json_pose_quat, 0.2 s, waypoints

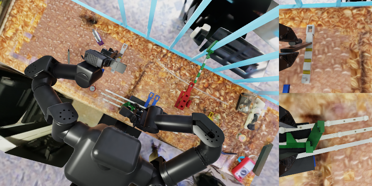R 158 7 35, 6 32 -95, 100 -7 4, 54. L 393 272 152, 31 2 -95, -95 -7 -31, 22. Camera 295 32 996, -1 -1 -100, 52 -86 0
{"right": {"position": [0.158, 0.007, 0.035], "rotation": [0.098, -0.720, -0.675, -0.131], "gripper": 0.054}, "left": {"position": [0.393, 0.272, 0.152], "rotation": [0.111, -0.724, 0.672, -0.108], "gripper": 0.022}}

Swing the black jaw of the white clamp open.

{"left": {"position": [0.412, 0.276, 0.163], "rotation": [0.091, -0.730, 0.672, -0.087]}}
